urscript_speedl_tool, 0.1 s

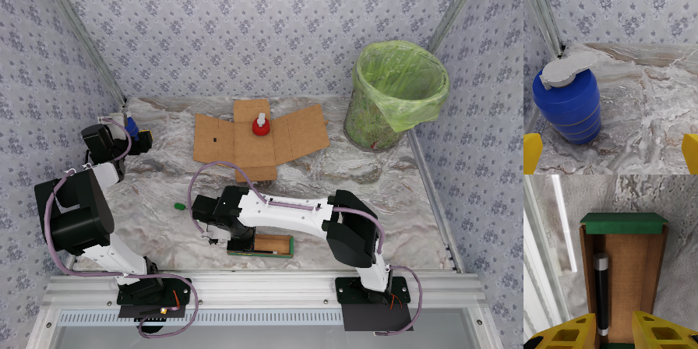R -51 776 232, 6 100 -1, 7 0 100, 23. L -439 727 577, -5 43 90, 100 1 5, 93. Camera 853, -1 87 50, 100 1 0

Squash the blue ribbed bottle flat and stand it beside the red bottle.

speedl(in_tool([0.000, 0.000, 0.000, 0.00, 0.00, 0.00]), a=5) # right
rq_move(193) # right
speedl(in_tool([-0.007, -0.038, 0.025, 0.06, 0.02, -0.10]), a=5) # left
rq_move(0) # left
